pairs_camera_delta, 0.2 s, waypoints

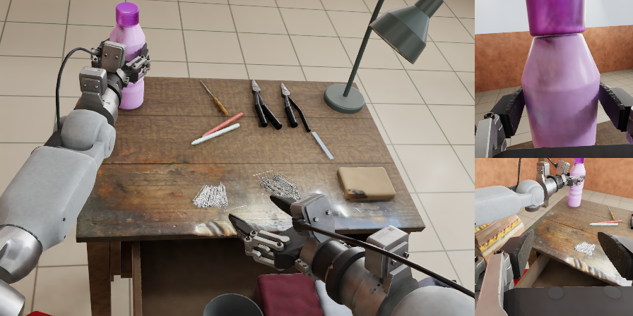R 23 71 767, -58 -35 73, 81 -35 48, 71. L -229 -242 1162, 11 -68 72, 98 17 2, 70. Camera 817, 15 -71 -69

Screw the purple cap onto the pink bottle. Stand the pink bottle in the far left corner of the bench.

R: position x=+0 y=+0 z=+0 grip=+1 | L: position x=+1 y=+2 z=+2 rotation rx=+0.0 ry=-0.1 rz=+0.4 grip=-41
